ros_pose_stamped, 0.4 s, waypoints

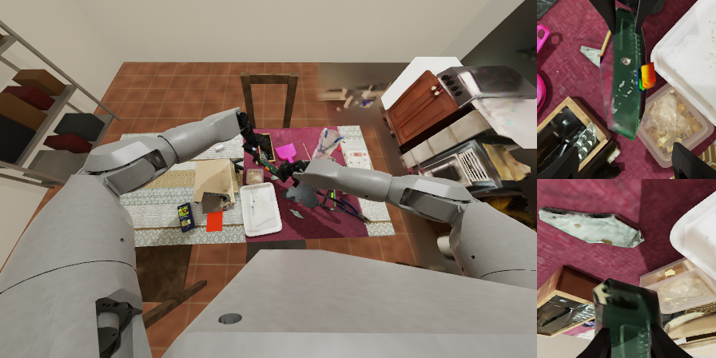R 519 11 120, 30 40 -87, -79 62 1, 23. L 592 112 213, -27 -39 -88, -81 59 -1, 59. Base. Head 0 68. Camera 163 62 904, 38 1 -93, 0 -100 0
right_pose: {position: {x: 0.5194, y: 0.0114, z: 0.1196}, orientation: {x: -0.422, y: 0.869, z: 0.118, w: 0.231}}
right_gripper: {position: 0.0228}
left_pose: {position: {x: 0.5919, y: 0.1125, z: 0.2128}, orientation: {x: 0.438, y: -0.866, z: 0.115, w: 0.213}}
left_gripper: {position: 0.0588}
base: {forward: 0.0000, left: 0.0000, turn_left: 0.000}
head: {pan: 0.000, tilt: 1.183}

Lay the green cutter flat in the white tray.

right_pose: {position: {x: 0.5197, y: 0.0112, z: 0.1197}, orientation: {x: -0.422, y: 0.869, z: 0.118, w: 0.231}}
right_gripper: {position: 0.0000}
left_pose: {position: {x: 0.5768, y: 0.0859, z: 0.1563}, orientation: {x: 0.438, y: -0.865, z: 0.115, w: 0.216}}
left_gripper: {position: 0.0598}
base: {forward: -0.0003, left: 0.0000, turn_left: 0.000}
